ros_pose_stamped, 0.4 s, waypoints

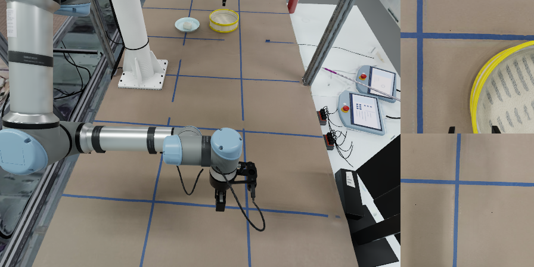R 464 -832 209, 0 -4 -100, 2 -100 5, 87. L 475 705 109, 0 0 -100, 0 -100 0, 44. Camera 420 -1127 996, -4 57 -82, 100 7 0
right_pose: {position: {x: 0.4644, y: -0.8322, z: 0.2093}, orientation: {x: 1.000, y: 0.010, z: 0.000, w: 0.023}}
right_gripper: {position: 0.0873}
left_pose: {position: {x: 0.4753, y: 0.7046, z: 0.1091}, orientation: {x: -1.000, y: 0.002, z: -0.001, w: 0.002}}
left_gripper: {position: 0.0440}

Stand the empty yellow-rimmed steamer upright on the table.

left_pose: {position: {x: 0.4818, y: 0.7000, z: 0.0710}, orientation: {x: -1.000, y: 0.002, z: -0.003, w: 0.000}}
left_gripper: {position: 0.0434}
